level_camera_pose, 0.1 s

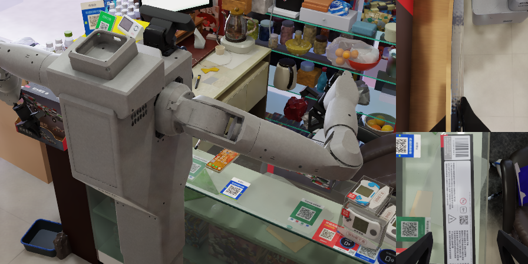R 447 1173 1737, -33 92 20, 52 -1 86, 67. L -699 1393 1946, 44 87 -20, -52 6 -85, 4. Base. Head 0 55. Camera 1466, 0 58 82, 100 0 0
R612793684467592520552499586067 L325848736544587480448506415004 B500500500 E500500

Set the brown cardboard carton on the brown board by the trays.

R612793684467592521552499586068 L327850739545587480449507414000
